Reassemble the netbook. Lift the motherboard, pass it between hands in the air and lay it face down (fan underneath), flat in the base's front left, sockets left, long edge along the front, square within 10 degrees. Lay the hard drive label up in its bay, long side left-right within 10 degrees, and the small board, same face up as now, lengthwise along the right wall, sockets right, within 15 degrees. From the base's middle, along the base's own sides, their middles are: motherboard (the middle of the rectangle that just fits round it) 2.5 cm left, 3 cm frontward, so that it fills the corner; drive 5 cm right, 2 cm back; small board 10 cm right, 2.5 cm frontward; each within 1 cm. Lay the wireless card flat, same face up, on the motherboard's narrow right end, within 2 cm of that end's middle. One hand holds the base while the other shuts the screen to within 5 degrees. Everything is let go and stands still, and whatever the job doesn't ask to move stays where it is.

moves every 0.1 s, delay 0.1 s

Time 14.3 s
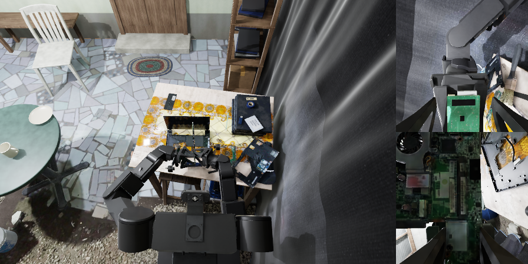C560 R489781384413520545507595471036e548800295 L492777370595492471498595470064e394770326

L500501500499500500460
L500501500499500500460
L500501500500500500460
L500501500500500500465
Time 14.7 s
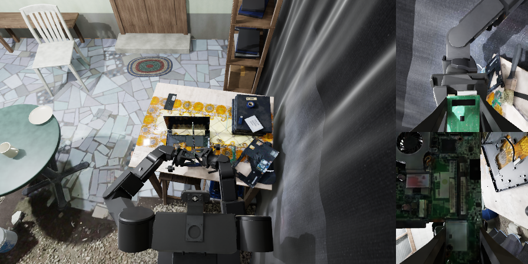C560 R489781384413520545507595471036e548800295 L492777370595492471498595470036e394770326

L500501500499500500465
L500500500499500500465
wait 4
R500500500500500500535
R500500500500500500535
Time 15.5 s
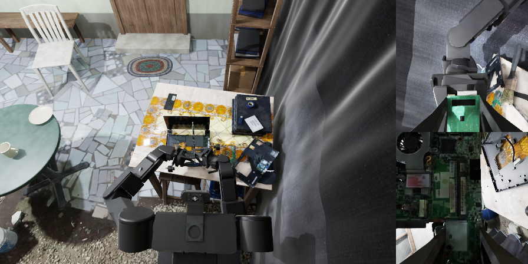C560 R489781384413520545507595471037e548800295 L492777370595492471498595470036e394770326

R500500500500500500532
R500500500500500500511
hold
hold
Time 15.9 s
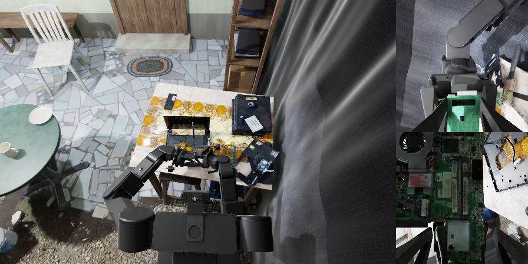C560 R489781384413520545507595471069e548800295 L492777370595492471498595469036e394770326

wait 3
R508497495
R517495491
R522486489501501499531
R524482490500501498531
R520474489501500499519e519497506
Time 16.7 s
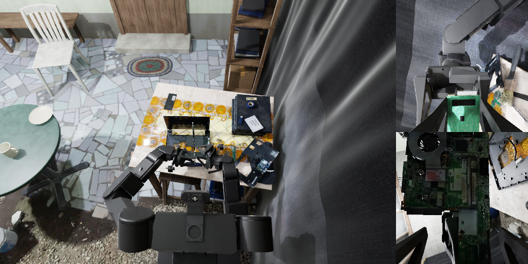C560 R495776381413519545506596471089e551800295 L492777370595492471498595469036e394770326

R518470492e517496511
R513479498503501499500
R505490500
R500502498
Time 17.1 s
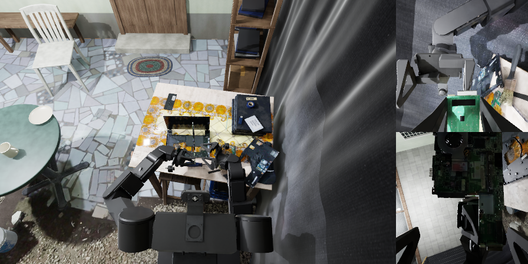C560 R500767379413519546507596472099e556799298 L492777370595492471498595469036e394770326

R500503498
R500503499
R500503499
R500502499
R500502499
R500502499
R500502499
R500502499
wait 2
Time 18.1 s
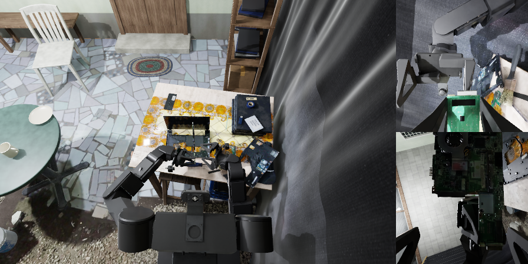C560 R500768378413519545506596472099e556799297 L492777370595492471498595469036e394770326

hold
R501500502e500500501
R505500508502502498500e501499503
R511500518505504496500e503498506
R518499528508506494500e504497510
R525500537510508492500e507495514
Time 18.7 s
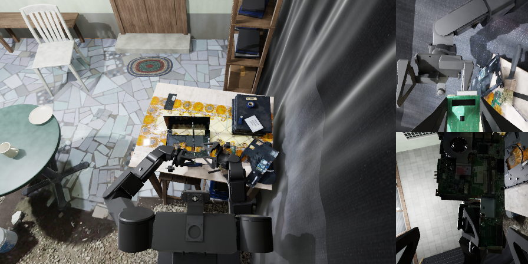C560 R502767381415519549508597477099e556799298 L492777370595492471498595469036e394770326

R531499543512509490500e509494518
R535500545513509487500e509493519
R538500547513509486500e509491521
R541498548514509484500e510490523
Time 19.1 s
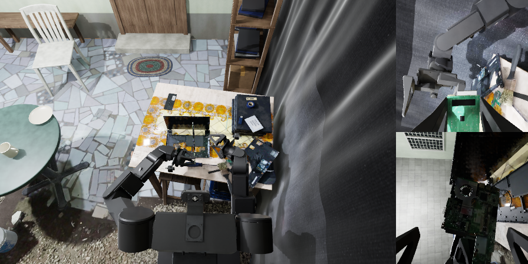C560 R514766396424521562522597494099e559797303 L492777370595492471498595469036e394770326

R545499548514509481500e511489524
R546499547513507480500e512488524
R546499545512506478500e512487525
R546501542511505476500e512486525
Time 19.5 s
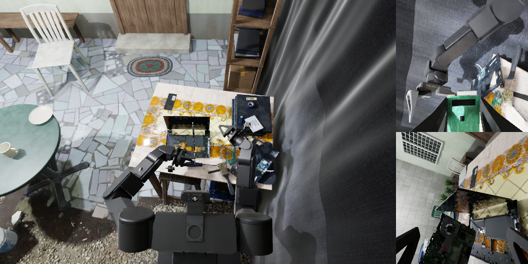C560 R531765412438526574549586511099e562793310 L492777370595492471498595469036e394770326

R545502538510502476500e512485524
R544505535507501476500e511484524
R543507533505500476500e512483524
R539509528503498476500e511483523
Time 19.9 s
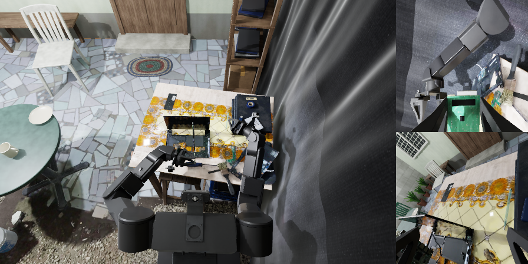C560 R548766425451535580577560521099e566788318 L492777370595492471498595469036e394770326

R538511525500497477500e511483522
R535512521499496478500e511483520
R533513518498495480500e510483519
R530514513497494482500e509484517
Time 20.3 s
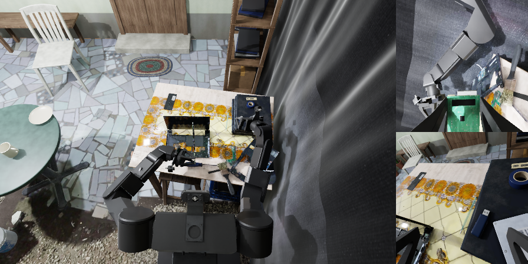C560 R561771432461550577592529528099e570782326 L492777370595492471498595469036e394770326

R527514510495494484500e509484515
R523512507495494485500e509485514
R520509506496494487500e508486513
R517508504496495490500e506488511
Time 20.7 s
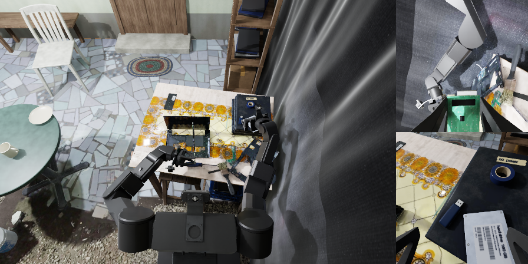C560 R570777434467563570593508536099e573778330 L492777370595492471498595469036e394770326

R514507503496496493500e505490509
R511504502497497495500e504491507
R508500502498498497500e503493506
R506498503e503495504
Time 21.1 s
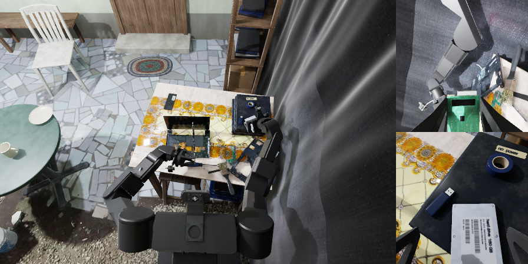C560 R574781434470570565591501542099e575775333 L492777370595492471498595469036e394770326

R504496503
R504496503
R503496503
R503496503
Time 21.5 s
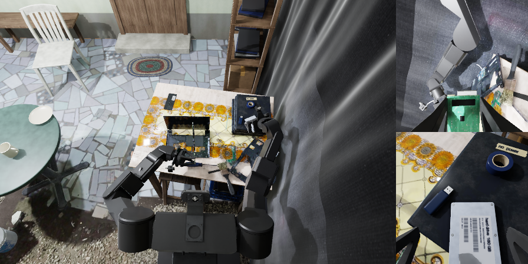C560 R574781434470570564591501542099e575774333 L492777370595492471498595469036e394770326

R503496502
R502498501
hold
hold
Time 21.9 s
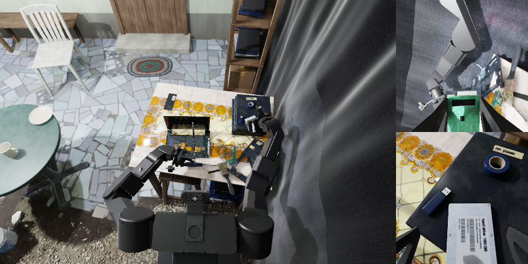C560 R575780435470570564591500542099e575774334 L492777370595492471498595469036e393770326

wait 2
L500503499498498504490
L501505497495495508490
L500505493492493510490
L497505491492493512490
L493508493492493514490
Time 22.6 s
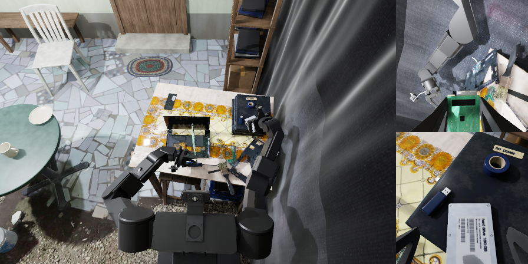C560 R575780435470570564591500542099e575774334 L494778370598501480491591461036e392769325

L494508494491492514490
L494506496491492513490
L493502499492492512490
L491502504492491513490
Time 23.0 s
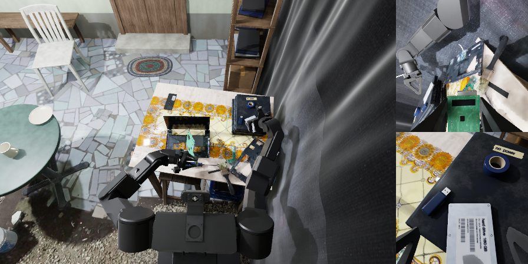C560 R575780435470570564591500542099e575774334 L494783369598518490479581446036e389768324

L491501505492491513490
L491501506492491513490
L493498508493491513490
L495496509494491513490
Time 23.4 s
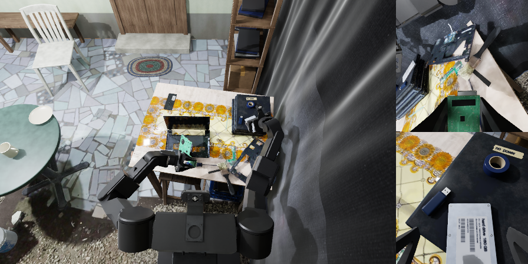C560 R575780435470570564591500542099e575774334 L491787370593537498473566430036e389768324

L499493510495492511490
L501493510494492511490
L499497512493491512490
L498500518493490512490
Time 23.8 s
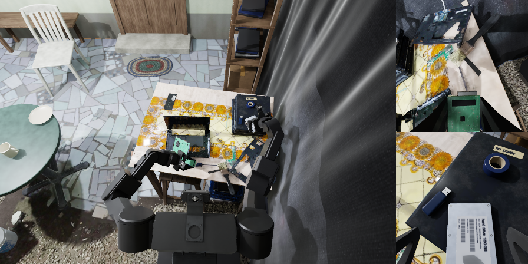C560 R575780435470570564591500542099e575774334 L491788371584554503470551419036e393769326

L497503520492490512490
L498506521492491513490
L500509520491491514490e507481526
L502511521491491514490
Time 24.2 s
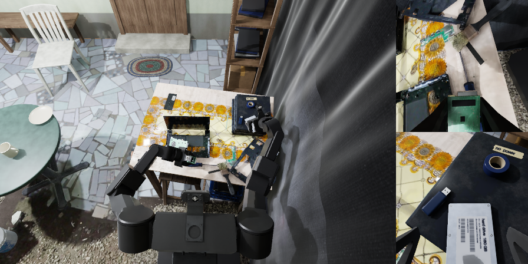C560 R575780435470570564591500542099e575774334 L491790376573568506475535410036e397768332

L502512522492492515490
L504513524491492514490
L505513526491491514490
L504513528491490514490
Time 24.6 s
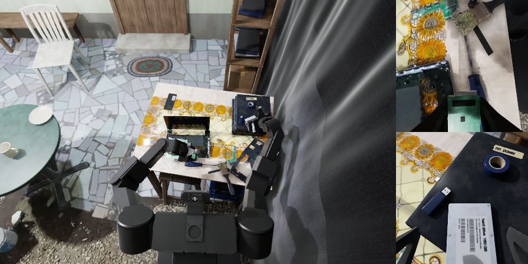C560 R575780435470570564591500542099e575774334 L493796383557582504482517403036e403762341

L504513527491491514490
L504513526491492512490
L503512523493493510490
L500511519495494509490
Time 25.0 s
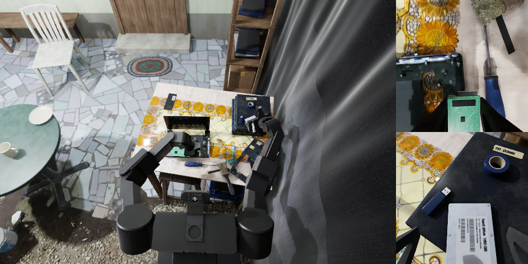C560 R575780435470570564591500542099e575774334 L496801392542591498491502400036e413758350

L498511512497496506490
L497509509499498503490e503489508
L497507506e500489506
L493505508502500503490
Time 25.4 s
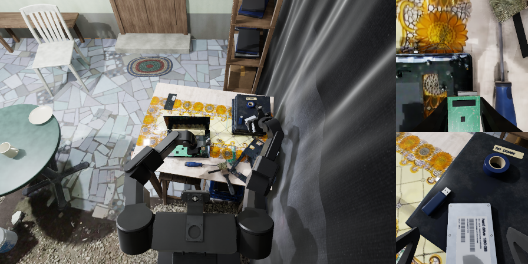C560 R575780435470570564591500542099e575774334 L497807394537593495495496400036e418756353

L492504509
L493505508
L495506506
L496504504
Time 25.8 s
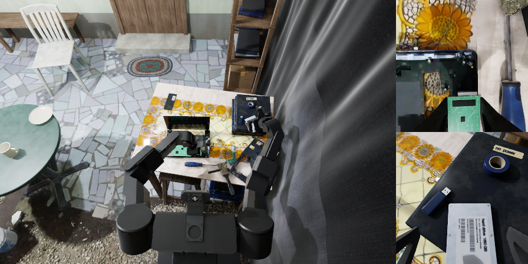C560 R575780435470570564591500542099e575774334 L496809395536593496496497400036e418756353

L498501503
L498500502
L498500502
L498499502
L498500502
L498499502
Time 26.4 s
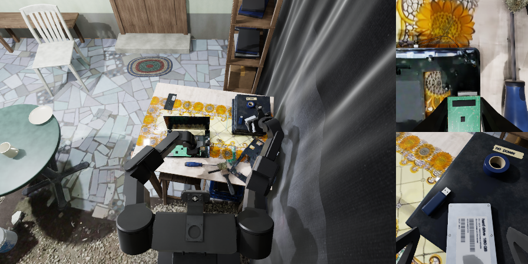C560 R575780435470570564591500542099e575774334 L496810396536593496496498400036e419756353

L499499502
L499498502
L499498502
L499498502
hold
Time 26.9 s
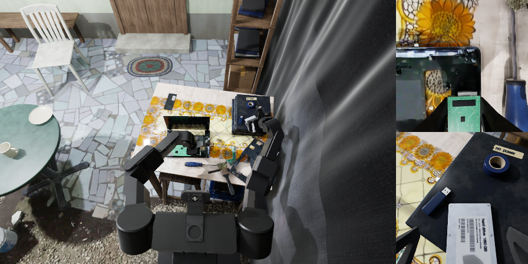C560 R575780435470570564591500542099e575774334 L496810396535593497496498400036e419755353

hold
hold
L499503501
L498506502
L498508502499500500490
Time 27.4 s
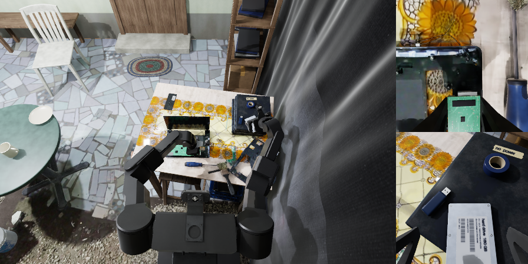C560 R575780435470570564591500542099e575774334 L496810397535593497496499400036e419755354

L500506501
L502505501
L503505500
L502505499
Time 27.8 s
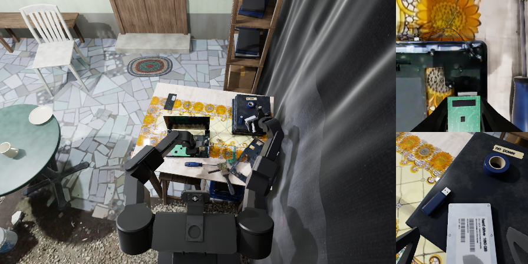C560 R575780435470570564591500542099e575774334 L495813397535594497496498400036e419755354

L502504498
L502503498
L502503498
L502503498
L502502498
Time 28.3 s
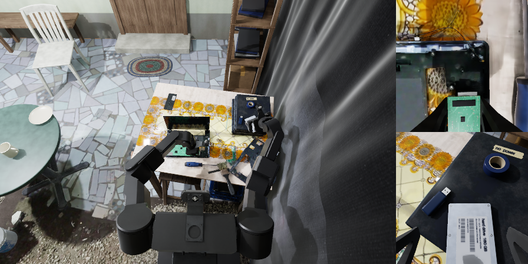C560 R575780435470570564591500542099e575774334 L495813398535594497496498400036e420755354

L502502498
L502502498
L502501498
L502501498
L502501498
hold
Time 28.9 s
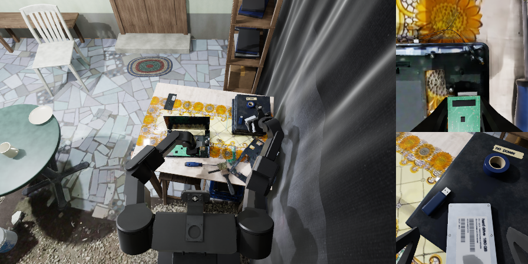C560 R575780435470570564591500542099e575774334 L496813398536593496496498400036e420755354

L497501500
L497500500
L498500500
L498500501
L498500501
L498500501
hold
L499499501500500500514
L499500501500500501509
L500500501500500501508
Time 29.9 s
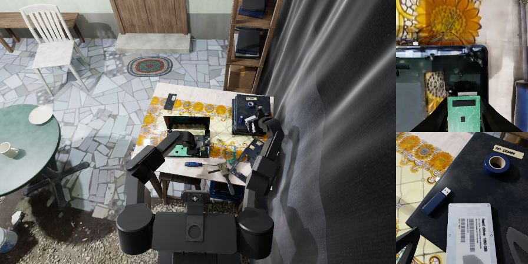C560 R575780435470570564591500542099e575774334 L496813397536593496495498400040e420755354

hold
hold
hold
hold
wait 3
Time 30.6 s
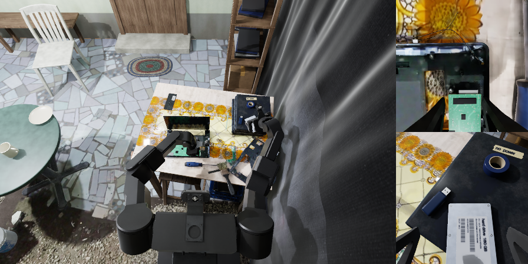C560 R575780435470570564591500542099e575774334 L495814398535594496496498400044e420755354

R504510503500500500487 L499489501
R508520506500499500487 L499478502
R510525502498499500493 L488475506502494497500
R507523500 L476476510505488496500
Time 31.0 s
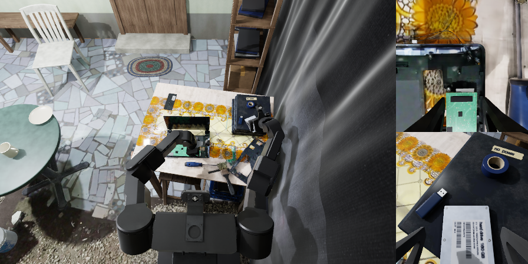C560 R576784437469569566591500542085e577773334 L496811397535594495497495400044e419755354

R501518499 L459483509504484496500
R499518498 L458489504503484495500
R501514497 L475498495501490496500
R502510496 L477498495502490496500
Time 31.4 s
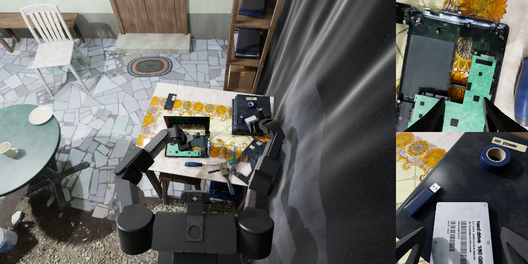C560 R577788438469569566590500543086e579772333 L482804403538592508518501402044e406755349

R503508496 L473493501503486495500
R503507497 L473494500502490496500
R502507496 L467498502502488497500
R502507496 L469496504503485496500
